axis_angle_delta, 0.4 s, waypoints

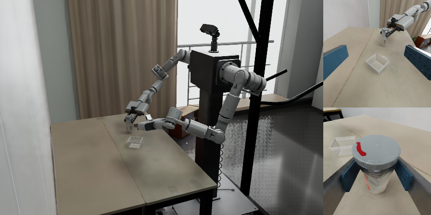R 507 -277 102, 63 66 -41, 72 -69 -1, 52. L 498 51 208, 19 -93 -31, -98 -20 0, 94. Camera 946 1615 908, -32 -88 -34, -94 34 0

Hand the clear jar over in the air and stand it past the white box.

right position: 0.0 -0.1 -0.4; gripper: 4.7
left position: 0.0 0.0 0.0; gripper: 9.4
